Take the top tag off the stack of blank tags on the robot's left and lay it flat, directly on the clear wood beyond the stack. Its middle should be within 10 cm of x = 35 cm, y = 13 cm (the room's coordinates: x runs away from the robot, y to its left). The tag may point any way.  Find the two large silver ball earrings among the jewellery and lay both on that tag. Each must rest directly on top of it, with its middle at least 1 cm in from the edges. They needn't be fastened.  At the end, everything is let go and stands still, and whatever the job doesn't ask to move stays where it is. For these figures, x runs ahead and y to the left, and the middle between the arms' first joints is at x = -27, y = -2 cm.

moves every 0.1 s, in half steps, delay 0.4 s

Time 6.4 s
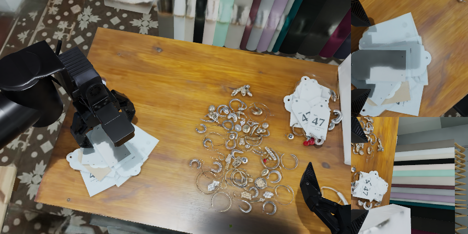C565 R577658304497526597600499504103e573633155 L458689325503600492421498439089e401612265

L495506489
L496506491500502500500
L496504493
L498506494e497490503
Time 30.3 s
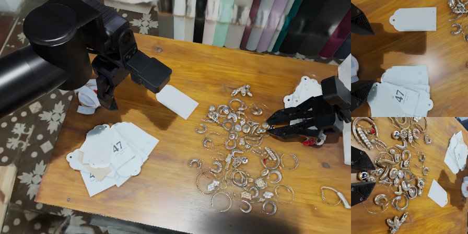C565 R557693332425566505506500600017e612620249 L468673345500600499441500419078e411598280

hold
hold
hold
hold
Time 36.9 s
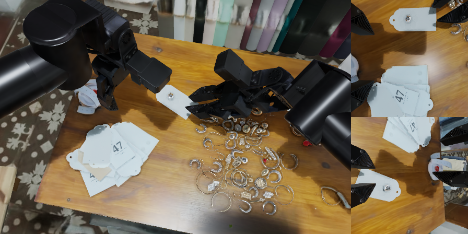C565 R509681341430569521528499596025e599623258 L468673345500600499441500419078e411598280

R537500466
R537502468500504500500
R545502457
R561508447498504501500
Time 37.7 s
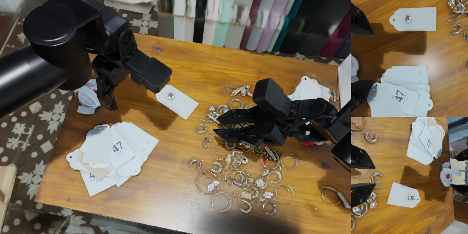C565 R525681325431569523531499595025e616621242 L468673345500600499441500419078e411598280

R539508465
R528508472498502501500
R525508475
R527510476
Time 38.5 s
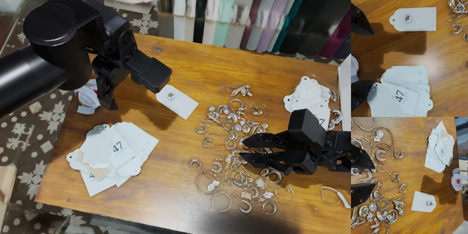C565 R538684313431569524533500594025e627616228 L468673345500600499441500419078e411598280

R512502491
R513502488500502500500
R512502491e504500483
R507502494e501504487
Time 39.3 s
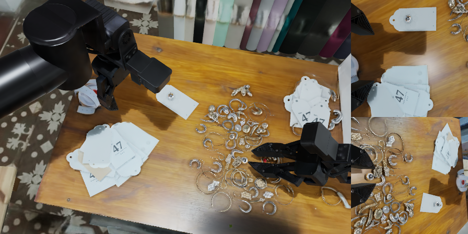C565 R543686309432569526535499594025e630614223 L468673345500600499441500419078e411598280

R493502504501488502500
R487508505501474502500
R486514510501470504500
R487514512501470504500
R490516509501472502500
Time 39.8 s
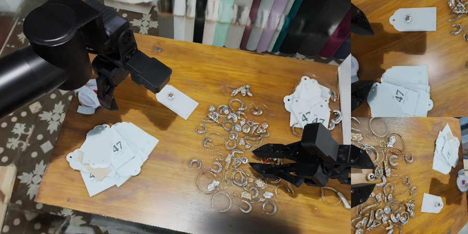C565 R543686308431568523531500595025e629615224 L468673345500600499441500419078e411598280

R490514509501476502500
R494512508501482502500
R495512505500490500500
R495514503500494500500
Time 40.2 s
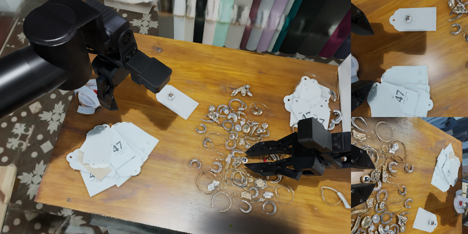C565 R540688309426567509512500599025e625619229 L468673345500600499441500419078e411598280

R494514502500494500500
R496512501
R498506501
hold
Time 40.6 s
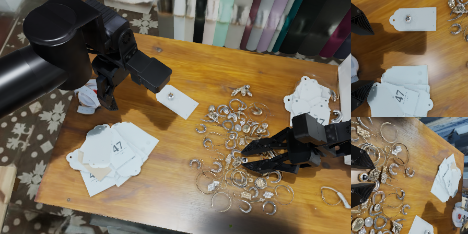C565 R539691310425566501500500600025e621621234 L468673345500600499441500419078e411598280

hold
hold
hold
hold
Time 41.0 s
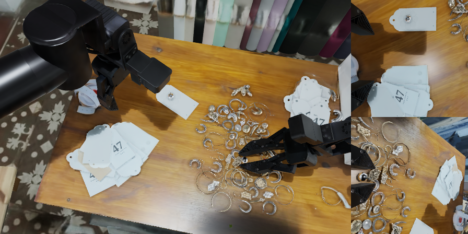C565 R538692310425566499498500600025e620622236 L468673345500600499441500419078e411598280

hold
R501502502500498500482
R501502502500498500482
R501502502498500501487
R502500499498500501494
R502500499500500500494
R502500499500500500494
hold
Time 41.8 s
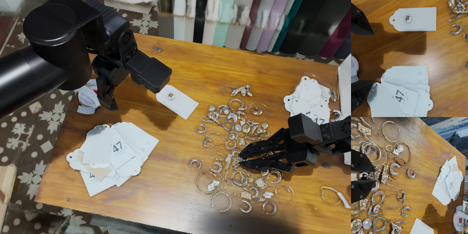C565 R538693310425566498498500600014e619622236 L468673345500600499441500419078e411598280

hold
R495478505
R487454514
R470448535502504501490
R459458548502510499490
R448464548502512499490
R445470551502510499490
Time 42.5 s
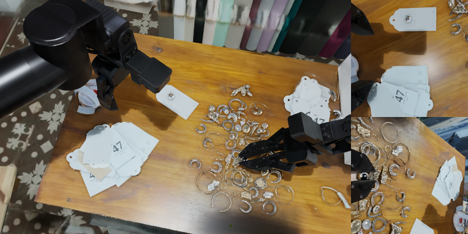C565 R537691310425566498498501600014e619622237 L468673345500600499441500419078e411598280

R446480555502512499490
R445486558502512499490
R465490534500506500490
R465494534500508500490
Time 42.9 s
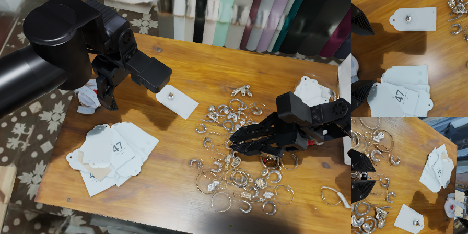C565 R530684319426567503505500600014e616622242 L468673345500600499441500419078e411598280

R459502548499512498490
R442498554502512499490
R463498534502506499490
R465504532500506500490
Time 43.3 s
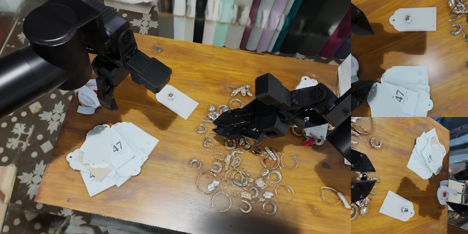C565 R521681328427567509512500599014e609623248 L468673345500600499441500419078e411598280

R460510545499512498490e445512527
R447508549499512498490
R463502532500508500490
R474510527
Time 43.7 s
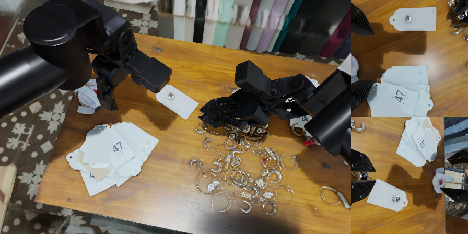C565 R513682336428568514519500598014e602625254 L468673345500600499441500419078e411598280

R476518527
R471518524500502500490
R478516520
R484512517
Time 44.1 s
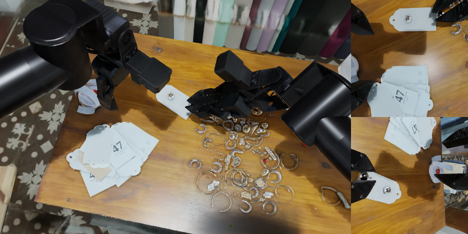C565 R505684344429569518525500597014e592626259 L468673345500600499441500419078e411598280

R490506509
R493506504
R493510504
R493514504
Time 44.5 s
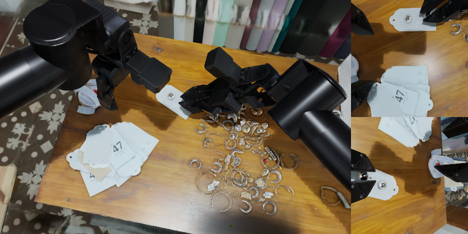C565 R501688349430569519526500596014e586626262 L468673345500600499441500419078e411598280

R491514504
R493514504
R493508504e498492507
R497504503e504490507
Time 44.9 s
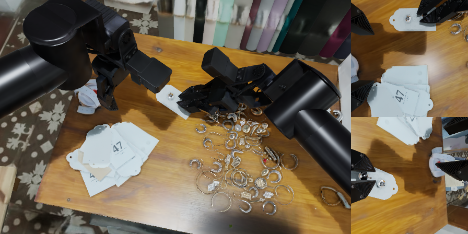C565 R500689349430569519526500597014e584626262 L468673345500600499441500419078e411598280

hold
R502500501
R501500502
hold
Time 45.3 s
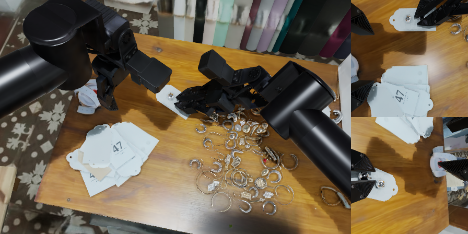C565 R498691350430568519526500597014e582626263 L468673345500600499441500419078e411598280

R500498500500502500517
R500498500500502500517
R499498498500500500514
R502498499500500500506
R508482498
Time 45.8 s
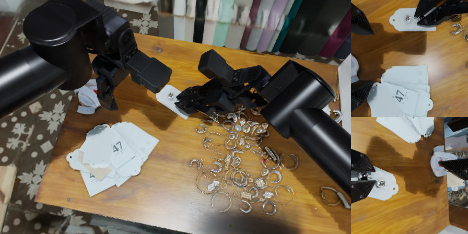C565 R499691350430569520527500596015e582625264 L468673345500600499441500419078e411598280

R512468497
R524446496
R533434493
R547428490
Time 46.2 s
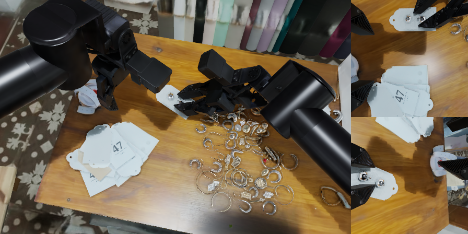C565 R499691350430569519526500596029e584625263 L468673345500600499441500419078e411598280

R552430486
R533456493
R511482501
hold
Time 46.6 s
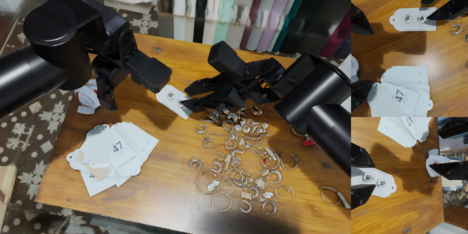C565 R504681348430569519526500596029e590623262 L468673345500600499441500419078e411598280

hold
hold
hold
hold
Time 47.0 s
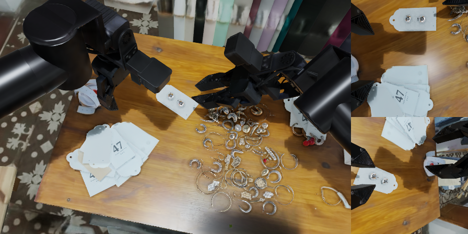C565 R510674347430569520527500596029e597621261 L468673345500600499441500419078e411598280

hold
hold
hold
hold
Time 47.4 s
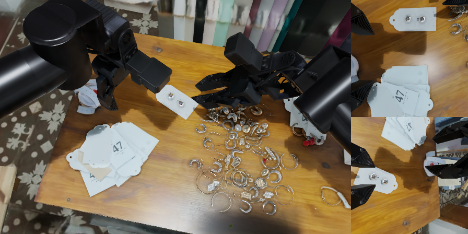C565 R510674347430569519527500596029e597621261 L468673345500600499441500419078e411598280

hold
hold
hold
hold
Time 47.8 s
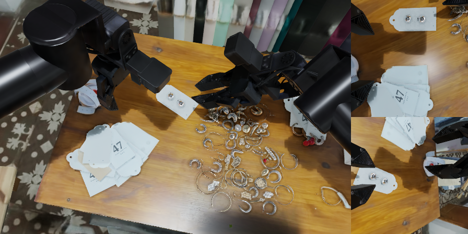C565 R510674347430569520527500596029e597621261 L468673345500600499441500419078e411598280

done
